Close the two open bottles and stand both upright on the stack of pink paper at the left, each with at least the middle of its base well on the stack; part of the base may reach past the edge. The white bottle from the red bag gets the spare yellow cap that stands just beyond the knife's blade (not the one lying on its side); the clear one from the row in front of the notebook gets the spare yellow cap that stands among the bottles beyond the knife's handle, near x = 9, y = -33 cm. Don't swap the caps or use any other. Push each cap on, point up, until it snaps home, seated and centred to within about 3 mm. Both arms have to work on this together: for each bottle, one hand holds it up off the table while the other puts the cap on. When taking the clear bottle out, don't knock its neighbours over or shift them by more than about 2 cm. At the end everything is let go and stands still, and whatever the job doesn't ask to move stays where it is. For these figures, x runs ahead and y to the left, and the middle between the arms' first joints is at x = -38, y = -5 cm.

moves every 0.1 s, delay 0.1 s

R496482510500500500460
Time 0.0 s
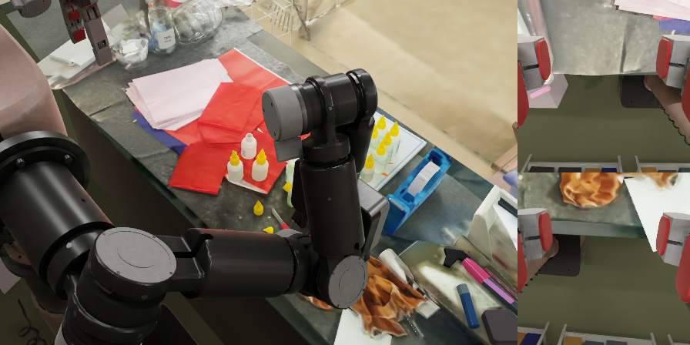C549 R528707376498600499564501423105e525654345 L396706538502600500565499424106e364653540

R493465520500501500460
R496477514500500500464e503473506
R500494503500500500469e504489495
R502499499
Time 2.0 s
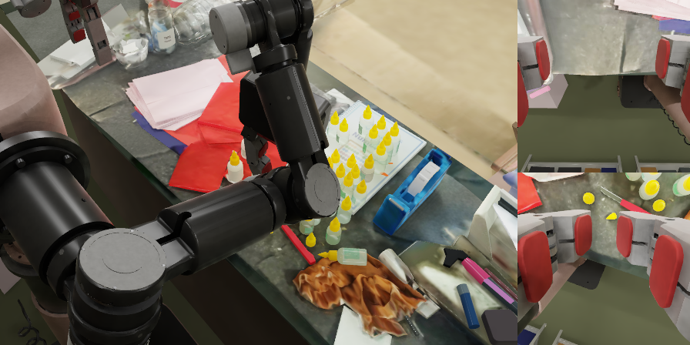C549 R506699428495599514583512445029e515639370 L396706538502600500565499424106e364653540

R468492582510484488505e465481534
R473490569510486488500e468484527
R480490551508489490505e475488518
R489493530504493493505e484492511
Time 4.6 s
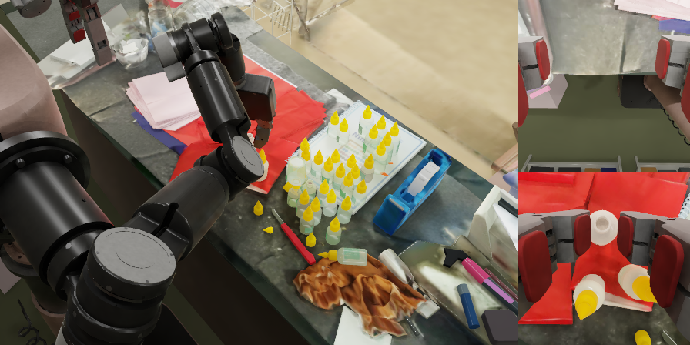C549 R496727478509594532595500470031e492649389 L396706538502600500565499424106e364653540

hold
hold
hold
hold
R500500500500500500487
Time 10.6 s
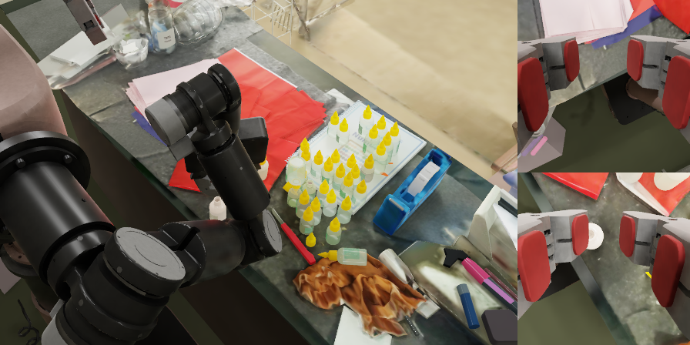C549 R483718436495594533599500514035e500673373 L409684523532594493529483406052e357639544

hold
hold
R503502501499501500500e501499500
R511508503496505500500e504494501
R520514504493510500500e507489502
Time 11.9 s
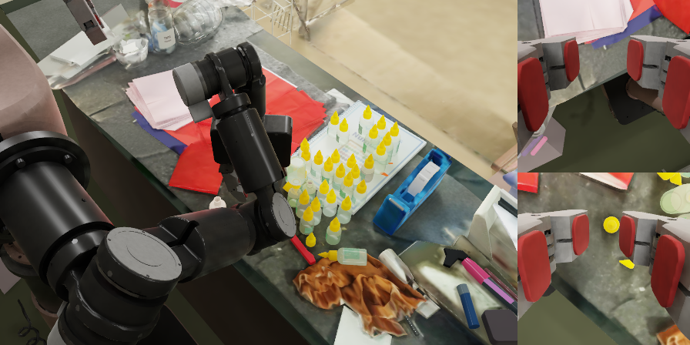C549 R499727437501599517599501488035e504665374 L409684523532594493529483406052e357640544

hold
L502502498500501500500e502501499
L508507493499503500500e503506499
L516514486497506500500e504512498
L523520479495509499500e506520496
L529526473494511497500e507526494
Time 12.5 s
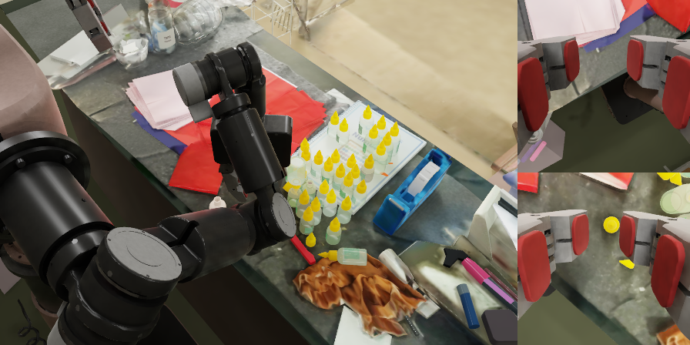C549 R499727437501599517599501488036e504665374 L414688519532594488522480404052e358644543

L533532468494512496500e507531492
L537536465495513495500e507535490
L539539461495515493500e506538487
L539541457495516491500e503541484
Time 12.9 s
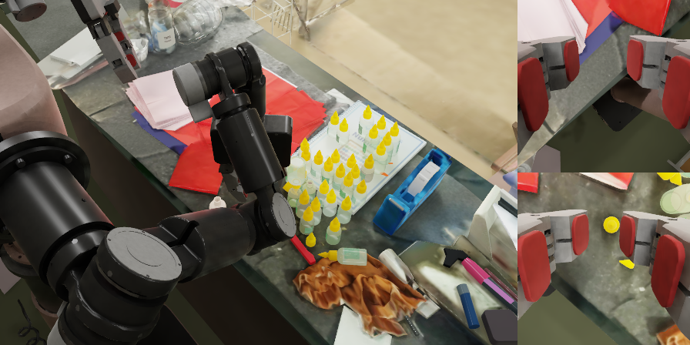C549 R499727437501599517599501488036e504665374 L430702504536590474501471404052e361657539

L540541455496516489500e501542480
L538540452498516488500e500542477
L535536449499516486500e497541474
L532531448499516484500e493540472
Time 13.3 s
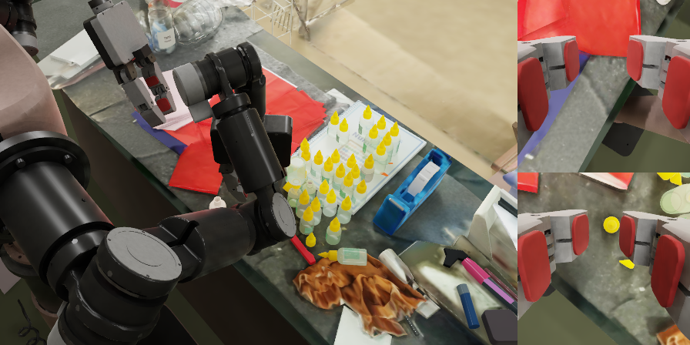C549 R499727437501599517599501488036e504665374 L449718485544581460472471409052e361675531

L528526449500514484500e491536471
L525520450501513484500e490532470
L521513452501512484500e489528470
L518507458501510484500e488524472
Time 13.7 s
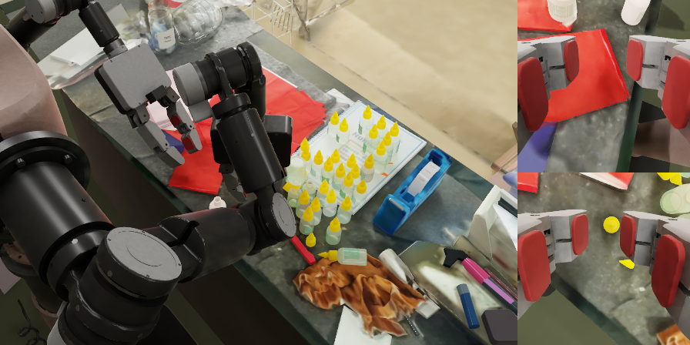C549 R499727437501599517599501488037e504665374 L462727463554568450446483418052e357690519

L513504463501508486500e488520476
L510500470501505489500e490515480
L507499478501504492500e493510485
L503499487501503495500e496506491
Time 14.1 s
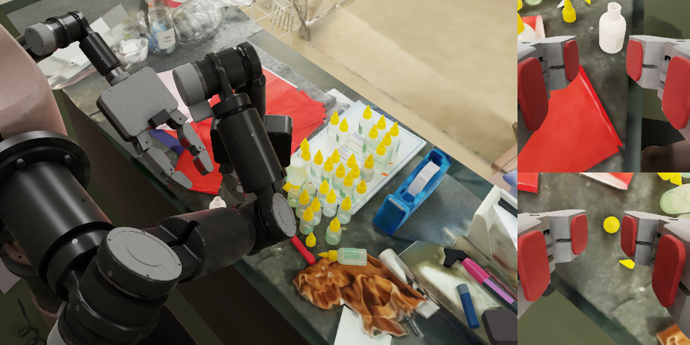C549 R499727437501599517599501488038e504665374 L467728448561558446435496424052e353698509

L501499496e498502497
hold
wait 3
L508507494e504504489
L523522479499499500500e513510465
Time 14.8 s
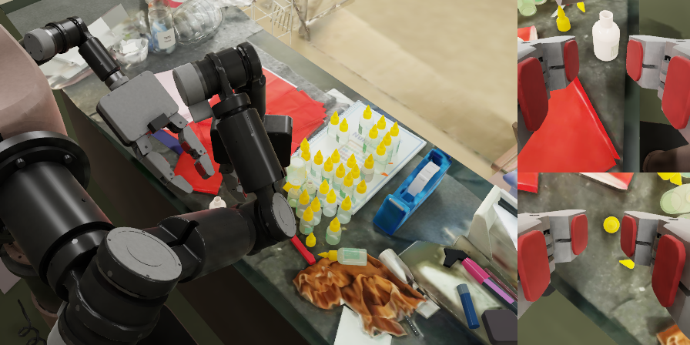C549 R499727437501599517599501488038e504665374 L469728446562556445434499425052e353699505

L531530465e519510448
L522523468e516505458
L509508484e508501482
L502501496
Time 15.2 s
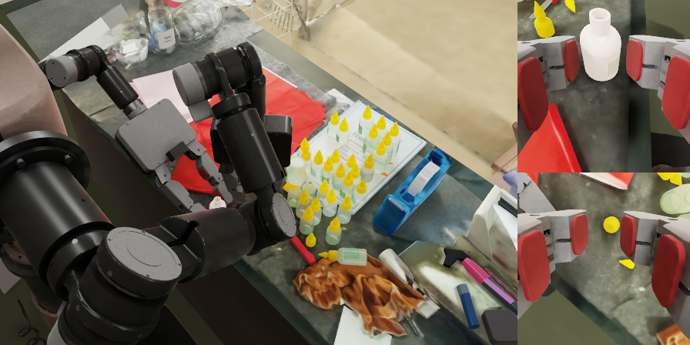C549 R499727437501599517599501488037e504665374 L478738435562556445435498424052e358702490

hold
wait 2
R502512502e500507496
R506535504e501518488
R506539501e501520486
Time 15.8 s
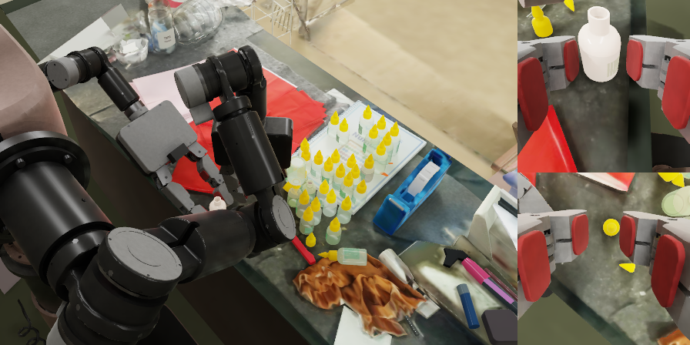C549 R499732438501599517599501488036e504666373 L478738434562556445435498424052e358702490

R503520498e500510493
R501504499
hold
hold
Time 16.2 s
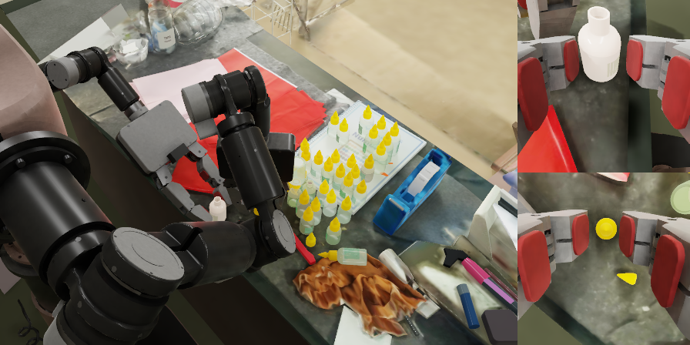C549 R500740438501599516599501488035e504670371 L478738434562556445435498424052e358702490

hold
L500500501e502499501
L501500501e503499500
L501501501e503499499
Le502499500
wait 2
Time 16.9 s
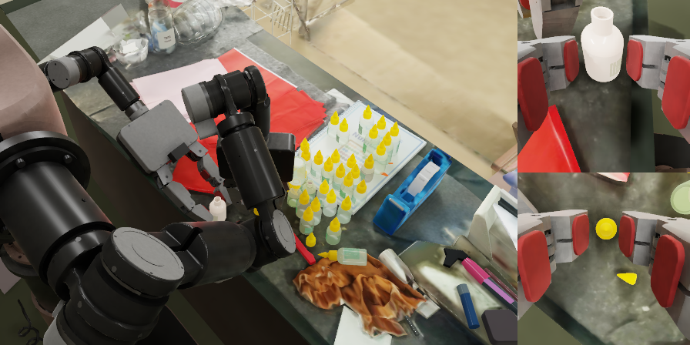C549 R500740438501599516599501488035e504670371 L479738435562556445435498424052e358702489

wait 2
R500500500500500500478 L500500500501501500460
R500500500500500499478 L500500500501501500460
L500499500500500500478
R500500500500500500507
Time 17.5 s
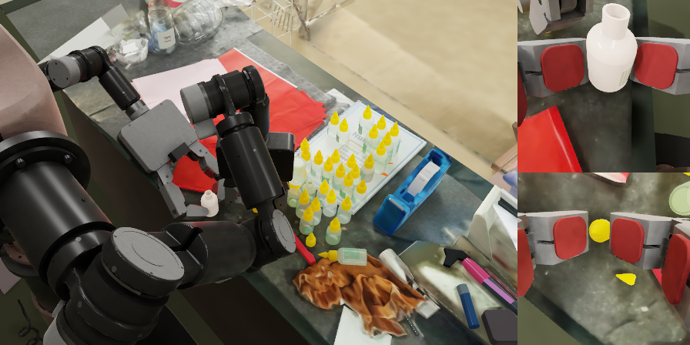C549 R501739438502599516599500488009e504670371 L479738435562556445434498425004e359702490

hold
hold
hold
hold
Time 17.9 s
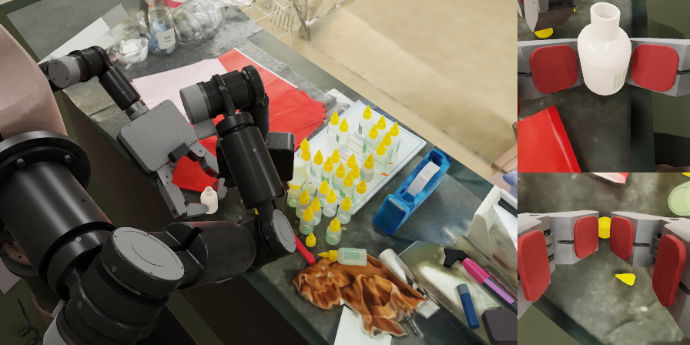C549 R501739438502599516599500488012e504670371 L479738435562556445434498425001e359702490

hold
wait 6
R500494500 L500498500
R500488499 L500495500
R500486499 L500494500
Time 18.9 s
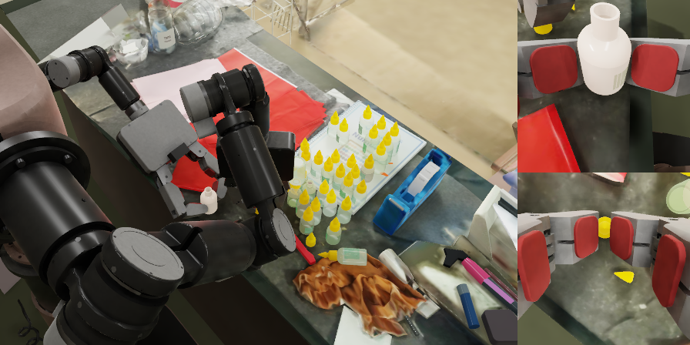C549 R501738438502599516599500488013e504669371 L478738435561556445434498425002e359702490

R499486499 L501494500
R499486500 L501494500e504500492
R500488500 L500494500e503500491
R498489499 L501494500
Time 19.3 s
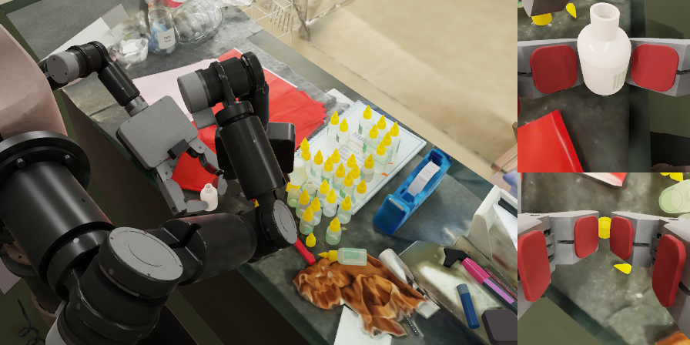C549 R501732437502599516599500488012e505666373 L479735435561556445434498425002e360702489

R495488498 L500494500
R494488498 L500494500
R494489498 L500495500
R495490498 L500496500
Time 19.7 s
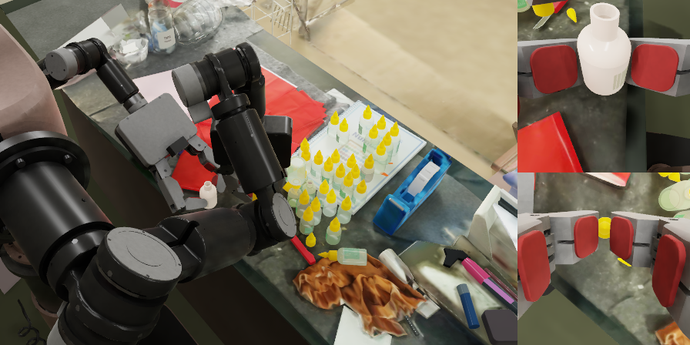C549 R499727436502599516599500488013e504664374 L478733435561556445434498425002e361702488

R495491499 L501496500
R496493499 L501496500e503500494
R496494499 L500497500e502500494
R496495499 L500496500
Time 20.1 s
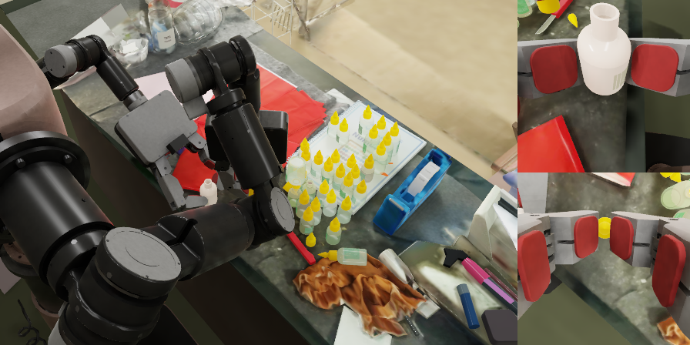C549 R497723436502599516599500488013e504663376 L479731435562556445434498425002e362701487

R496495499 L500497499
R496495499 L501498500
R496496499 L500498500
R497496499 L500498500
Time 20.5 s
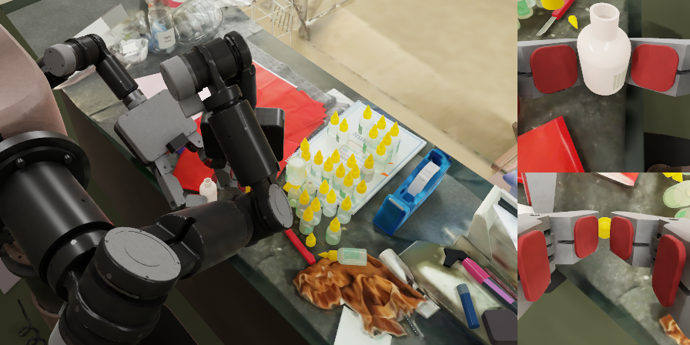C549 R495721435502599516599500488013e503662377 L479731435562556445434498425002e362701486

R497496499 L500498500
R497497499
R498497499 L500498500
R498497499
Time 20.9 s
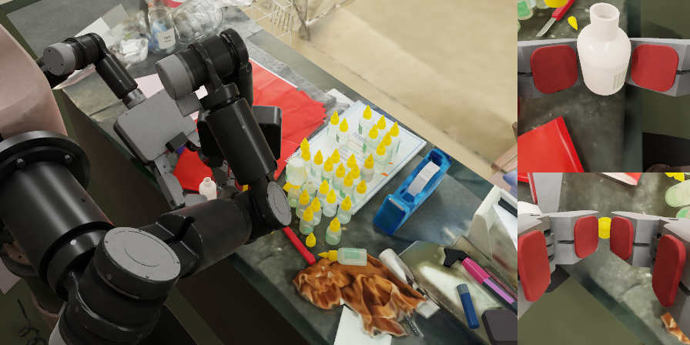C549 R494720435502599516599500488013e503662377 L478730435561556445434498425002e363701487

R498498500 L501498500
R498498500
R498498499
R499498499 L500499500
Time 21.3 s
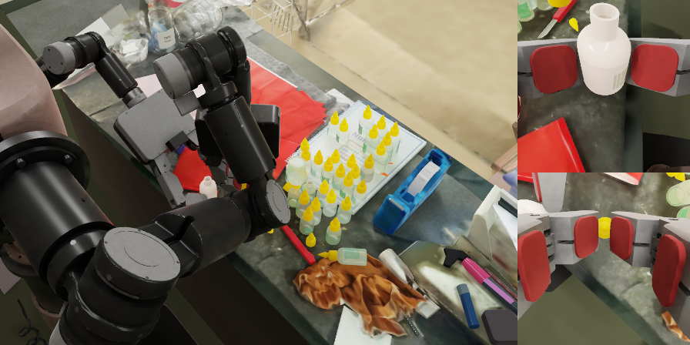C549 R493719434502599516599500488013e502661378 L479730435562556445434498425002e363701487

R499499500
R498499500
R498498499 L500499500
R499498499
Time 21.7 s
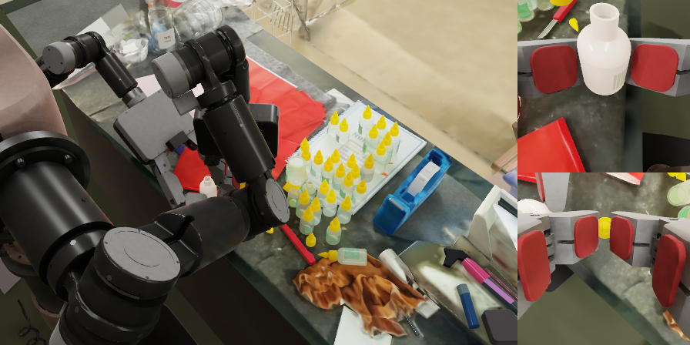C549 R493718434502599516599500488013e502661378 L479729435562556445434498425002e363701487

R499498500 L500499500
R498498500
R498498500 L500499500
hold
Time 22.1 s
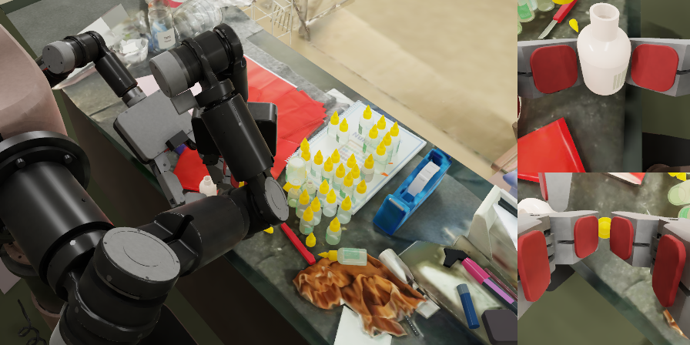C549 R492717434502599516599500488013e502660379 L479729435562556445434498425002e363701487

hold
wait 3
R496496500501497500500e502497500
R485486499501487501500e506487500
R474476496501477500500e510475501
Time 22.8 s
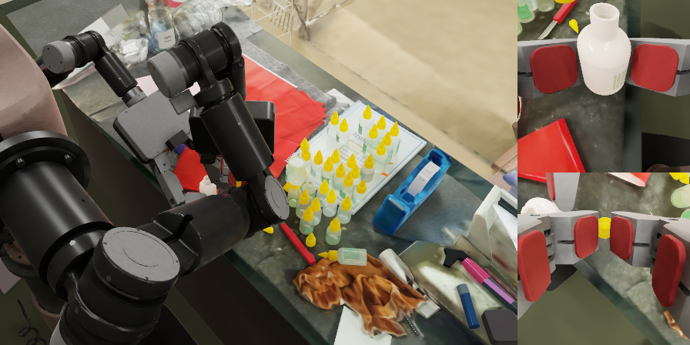C549 R490715434501599517600500494013e502659379 L479729435562556445434498425002e363701487

R471472491501474499500e511469501
R475475487499477499500e509471500
R484484489499485499500e505481500
R495494496500494500500e502494499
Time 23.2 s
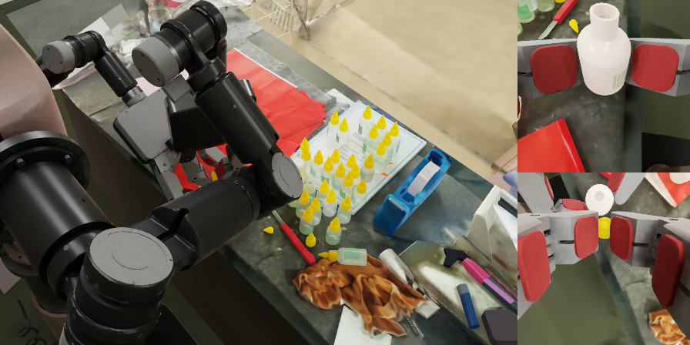C549 R478705430495599516596500528013e506648379 L479729435562556445434498425002e363701487

hold
hold
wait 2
R496504508e497498503
R490511525e492495508
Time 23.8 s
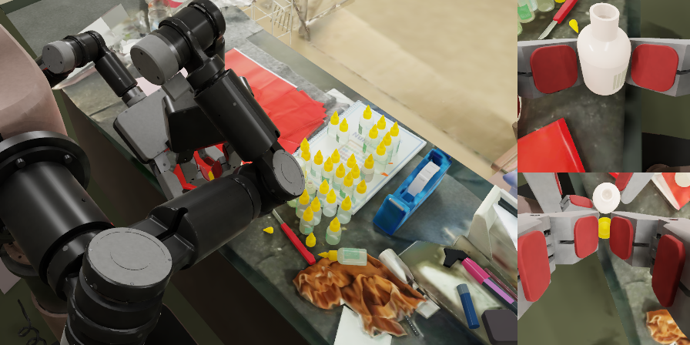C549 R477705430494599516595501531013e506646379 L479729435562556445434498425002e363701487

R492512528e491494508
R497506513e496497504
hold
hold
